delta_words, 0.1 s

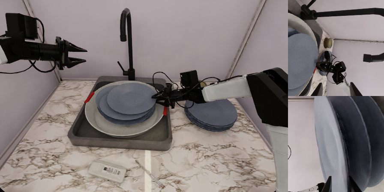R 59 457 526, -90 38 20, 36 92 -12, 23. L -235 242 533, 77 33 55, 28 -94 17, 38. Camera 563, 1 64 77, 100 -2 0

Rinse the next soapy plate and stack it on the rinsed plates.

R right 0 tipaway 0 close 23 L right 0 tipaway 0 open 1
